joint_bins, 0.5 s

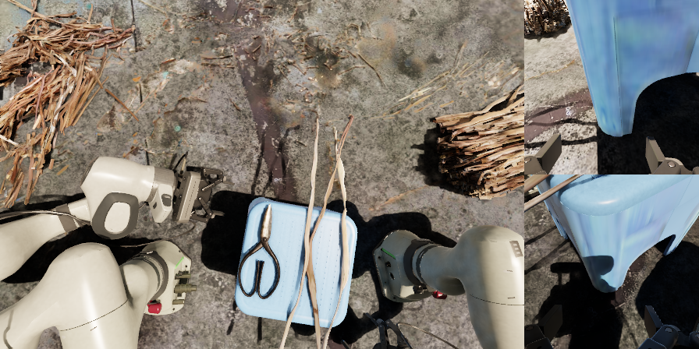R joints 96 -82 78 -173 46 113 67, -140 -159 187, 42 40 -82, 69 -73 0, 88. L joints -76 -68 119 -175 52 150 88, 194 160 105, -23 -80 -55, -94 34 -11, 88. Camera 211 82 861, 7 -3 -100, -4 -100 3

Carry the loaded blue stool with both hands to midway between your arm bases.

done
